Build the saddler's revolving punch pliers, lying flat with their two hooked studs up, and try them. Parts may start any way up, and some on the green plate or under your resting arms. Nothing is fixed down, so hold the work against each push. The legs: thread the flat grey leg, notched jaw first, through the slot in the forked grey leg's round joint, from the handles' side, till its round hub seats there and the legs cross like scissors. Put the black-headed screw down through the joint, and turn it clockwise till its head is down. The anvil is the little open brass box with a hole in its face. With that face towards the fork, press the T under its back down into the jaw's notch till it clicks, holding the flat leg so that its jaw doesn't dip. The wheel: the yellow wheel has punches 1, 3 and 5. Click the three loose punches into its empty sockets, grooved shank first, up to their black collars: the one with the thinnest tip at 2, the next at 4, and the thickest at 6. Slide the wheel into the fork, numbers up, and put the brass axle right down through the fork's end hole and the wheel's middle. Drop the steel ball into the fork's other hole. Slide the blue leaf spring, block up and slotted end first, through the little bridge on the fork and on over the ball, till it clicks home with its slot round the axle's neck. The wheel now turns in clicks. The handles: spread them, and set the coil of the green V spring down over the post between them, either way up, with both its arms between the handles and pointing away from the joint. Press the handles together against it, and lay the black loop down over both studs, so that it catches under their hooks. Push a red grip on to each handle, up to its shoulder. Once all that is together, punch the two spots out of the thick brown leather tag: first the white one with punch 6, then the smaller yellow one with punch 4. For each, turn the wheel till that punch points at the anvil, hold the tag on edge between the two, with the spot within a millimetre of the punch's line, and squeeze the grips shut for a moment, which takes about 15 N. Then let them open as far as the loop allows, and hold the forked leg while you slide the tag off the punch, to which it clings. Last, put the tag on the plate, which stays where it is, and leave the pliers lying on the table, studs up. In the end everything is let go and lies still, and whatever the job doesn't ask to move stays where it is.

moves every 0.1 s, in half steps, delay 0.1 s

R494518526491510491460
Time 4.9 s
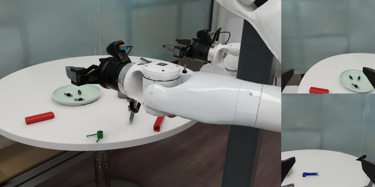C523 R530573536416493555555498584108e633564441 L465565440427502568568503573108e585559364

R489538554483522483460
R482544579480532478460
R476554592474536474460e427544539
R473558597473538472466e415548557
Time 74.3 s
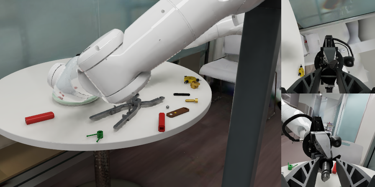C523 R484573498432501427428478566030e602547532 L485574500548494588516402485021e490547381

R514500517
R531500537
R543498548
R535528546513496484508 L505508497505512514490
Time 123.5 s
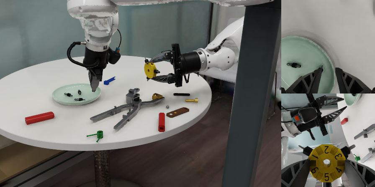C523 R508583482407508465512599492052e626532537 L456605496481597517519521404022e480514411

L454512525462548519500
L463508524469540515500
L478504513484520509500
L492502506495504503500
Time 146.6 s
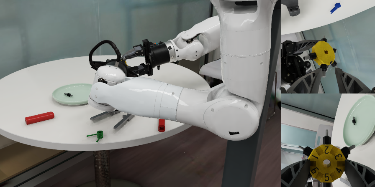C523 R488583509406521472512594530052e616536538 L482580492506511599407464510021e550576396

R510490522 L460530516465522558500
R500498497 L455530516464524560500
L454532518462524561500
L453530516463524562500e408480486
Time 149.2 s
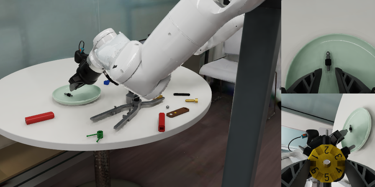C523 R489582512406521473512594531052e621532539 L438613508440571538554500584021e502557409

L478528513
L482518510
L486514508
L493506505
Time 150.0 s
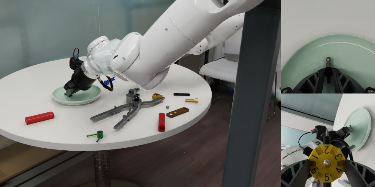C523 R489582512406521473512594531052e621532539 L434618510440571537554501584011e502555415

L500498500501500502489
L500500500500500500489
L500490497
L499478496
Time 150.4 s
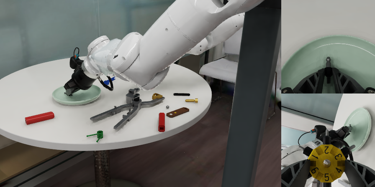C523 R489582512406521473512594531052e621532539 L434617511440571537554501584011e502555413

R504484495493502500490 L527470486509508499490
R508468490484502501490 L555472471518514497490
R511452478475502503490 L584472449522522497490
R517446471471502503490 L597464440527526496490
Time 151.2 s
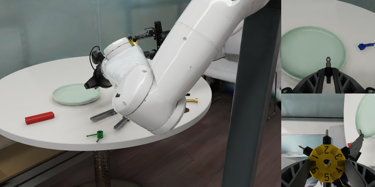C523 R495567503404509472510599498052e628528538 L467600497461554575576474559011e507559371

R537484445470502502490 L605462434525528497490
R539492444470502502490 L606462436525528497490
R539506444467502501490 L606462436525528497490e528446405
R538516446467502501490 L607464437525528497490e529444416
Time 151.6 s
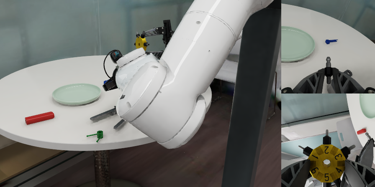C523 R503565492404500474508596473052e631529537 L492590484481534592586461532011e512549349

R537530448468502500490 L607464437527528496490
R533536450470502502490e506542481 L609466439527530496490
R527538462472502502490e505542479 L592472446520526498490
R519538475476502500490 L578478455516520499490
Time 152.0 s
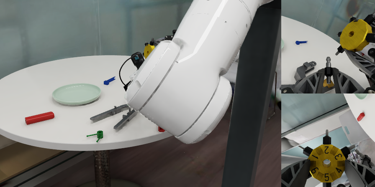C523 R509570484403494475506589455052e632534534 L510583474499518598589455509012e514540339

R508522487487500499490 L545488474509510499490
R503508493 L518500490
R502500499
hold
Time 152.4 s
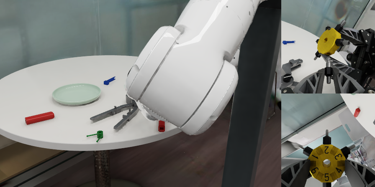C523 R510573482403493476506587450052e632537533 L516581471503514599589455504012e515536336

hold
L500498503
L499498506499500498490
L497494509
L495488513
L495490511
L494490509
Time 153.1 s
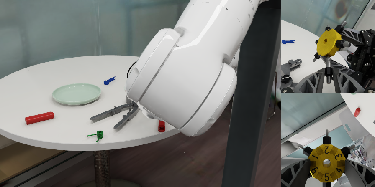C523 R510573482403493476506587450052e632537533 L516580473503515599589454504012e515537337

L494490512
L492490510
L495490511
L494490512
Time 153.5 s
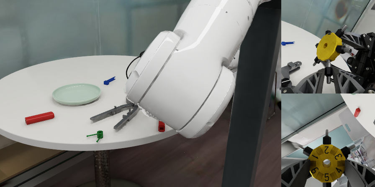C523 R510573483403493476506587451052e632537533 L515579475503515599589454504012e514538338

L495490511
L496492508
L496492508
L494490509
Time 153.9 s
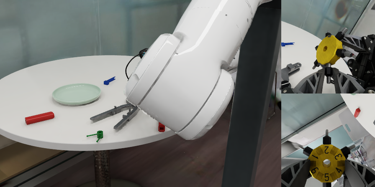C523 R510573483403493476506587451052e632537533 L514579476503515599589454504012e514539338

L494490509
L496492508
L496492508
L494490509
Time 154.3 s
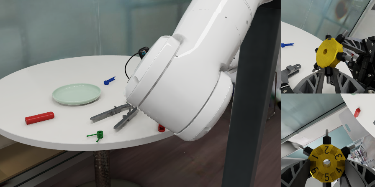C523 R510573483403493476506587451052e632537533 L514578477503515599589454504012e514540339

L494490509
R499500496 L496490508
R501500494 L496490505
R501500494 L496490505
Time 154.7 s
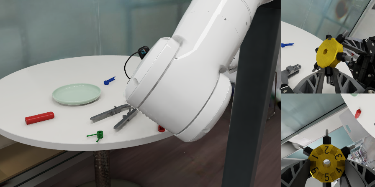C523 R510573484403493477505587451052e632537533 L514578478504516599589454504011e514540339

R500500493 L496492505
R501500492 L496492505
R501500492 L497492502
R501500492 L497492502
R501500492 L497492502
R501500492 L497494500
R501500492 L499496496
R503502493 L499496498502500499514
R501502494 L498496501502500499509
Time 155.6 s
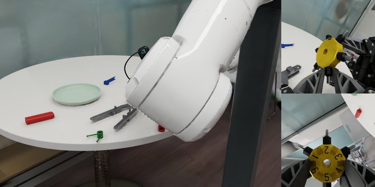C523 R510573483403493476506587451052e632537533 L514578477503515599589454504013e514540339

L498496501502500499507
hold
hold
hold
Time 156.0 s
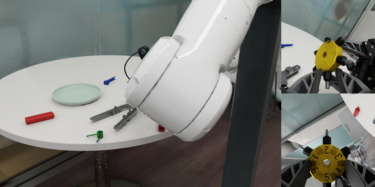C523 R510573482403493475507587450052e632537533 L514577477504514599588453504021e514539338

L496494491
L496492481
L500490466
L502486457
R516488530517490500490 L488514469489510512508
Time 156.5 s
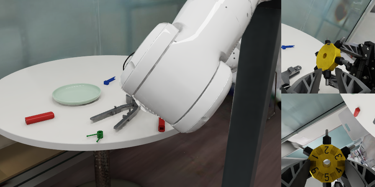C523 R510573482403493476506587450052e633533534 L513574472503513599588453504021e512534337

R532476556534476500490 L477544484479522522508
R544464594552466501490 L456564489473530531505
R548458611559460500490 L446572489470534538500
R544458630564462501490 L440576491469536539500
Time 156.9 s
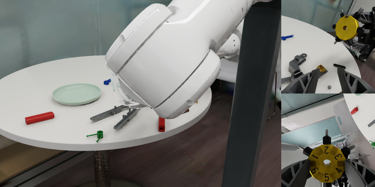C523 R519567496413504451515597482052e639520535 L507587468519534592595472491028e508532338

R540456628564460501490 L444576493470536538500
R536462631564460501490 L442574494470536538500
R528462639563462503490 L445574495469536536500
R506488637561462504490 L452562497474530533500
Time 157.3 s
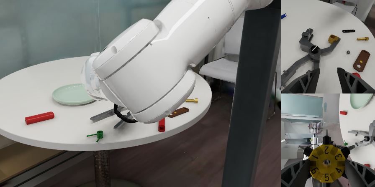C523 R529561519433531433512594531052e639512536 L497604465530561574594493468028e502537346

R486512634561462504490 L463552499478526528500
R463562590560458502490 L481528501488514514500
R448600558568454499490e380510537 L493506505e500512510
R434622517568450499490e383512528
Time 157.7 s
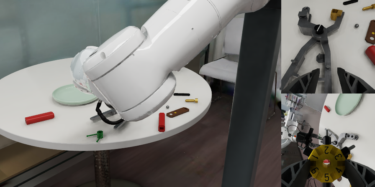C523 R523572537451559436495572570052e625516541 L492610465530571564591500458028e499540353

R440618488561454496490
R448614475558458499490
R452614466559456500490
R453614457558454499490
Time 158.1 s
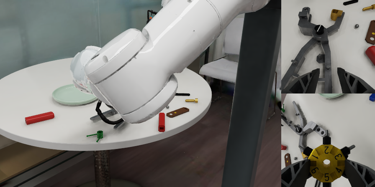C523 R512596533470585456469535589052e605519544 L492610465530571564591500458028e499541353

R456614450558454499490
R464600455550462499490
R471584459540468499490
R486548480520484498490
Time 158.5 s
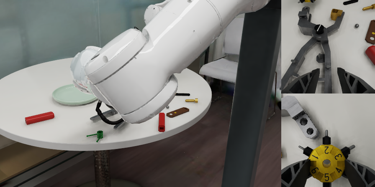C523 R503616525479596483445502583052e593523542 L492610465530571564591500458028e499541353

R500516493506496498490
R503502508
R502502506
R501502504
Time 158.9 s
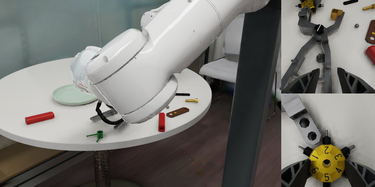C523 R503618524480597485443501582052e589525541 L492610465529571564591500458028e499541353

R501502504
R501502504
R501502504
R501502504
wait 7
R499500498 L504512512
R498500497 L508524521
R497498495 L512524524
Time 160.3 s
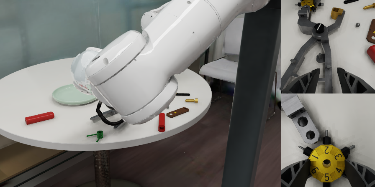C523 R503618524480597486443500582052e589525541 L493613467530571564591500458028e499543354

R498498497 L506512515
L505508514
L504510512
L505510514
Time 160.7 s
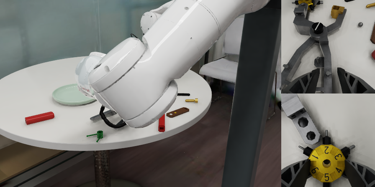C523 R503618524480597486443500582052e589525541 L494615469530571564591500458028e500545357

Re494486502 L504510512
Re492484503 L502506510
L501506509
L502506510
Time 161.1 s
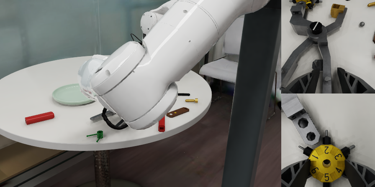C523 R503618524480597486443500582052e588523541 L495617471530571564591500458028e500547359

L501506509
L502502506
hold
L500498503501500502472
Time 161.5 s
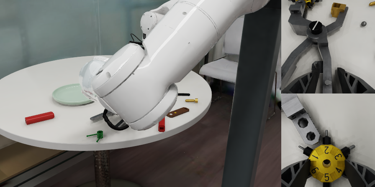C523 R503618524480597486443500582052e588523541 L496618472530571564591500458028e500548359

L498498501501500502472
L500498500500500500485
L501498502500502500489
L501498502500502500489
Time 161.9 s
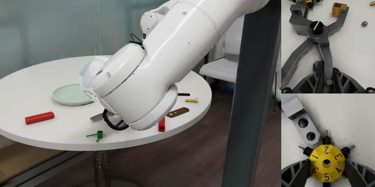C523 R503618524480597486443500582052e588523541 L495618472529571564591500458012e500548360

L501498502500500500489
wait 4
R499500498
R498500497
R495500493
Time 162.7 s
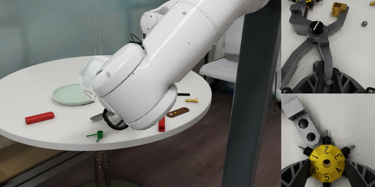C523 R502618523480597486443500582052e588523541 L495618472529571564591500458012e500548360

R495500489
R495500489
R496500488
R496502483e487492499
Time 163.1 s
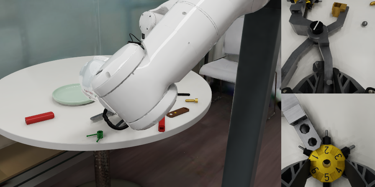C523 R501618522480597486443500582052e587523541 L495618472529571564591500458012e500548360

R496502488e487490499
R497502492
R496502488
R496502488
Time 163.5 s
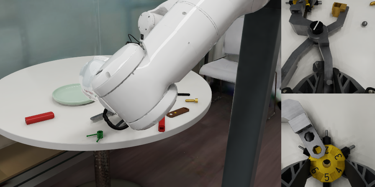C523 R500618519480597486443500582052e585522540 L495618472529571564591500458012e500548360

R496502488
R496502488
R498502490e489490498
R498502487e487488499
